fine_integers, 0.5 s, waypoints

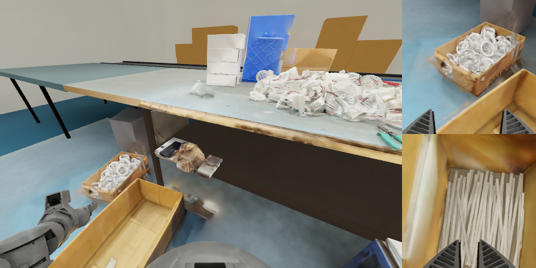R 27 -495 714, 28 -7 -96, -25 -97 -1, 18. L 405 497 438, 69 37 -62, 47 -88 0, 74. Base. Camera 37 25 991, 87 0 -50, 0 -100 0
2676,-49485,71377,30531,-3943,4544,1847,40523,49666,43791,-25682,-6353,-12489,7429,0,0,0

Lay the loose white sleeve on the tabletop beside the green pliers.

3921,-49271,63019,31554,-1537,2210,1946,40519,49668,43775,-25615,-6351,-12499,7500,-6,2,-3
